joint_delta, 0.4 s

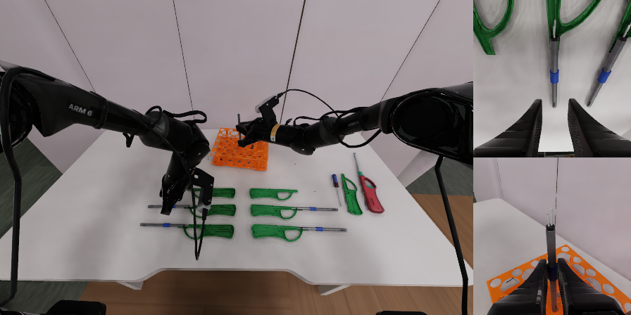R joints 19 128 -77 -45 -40 27, 508 -5 144, 63 73 -27, 77 -64 5, 10. L joints -36 117 -67 24 63 39, 284 192 57, -1 44 -90, -100 -1 1, 23. Camera 22 2 479, 71 1 -70, 2 -100 1

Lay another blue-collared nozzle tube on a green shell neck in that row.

R498491502490502501492 L500500500500500500501
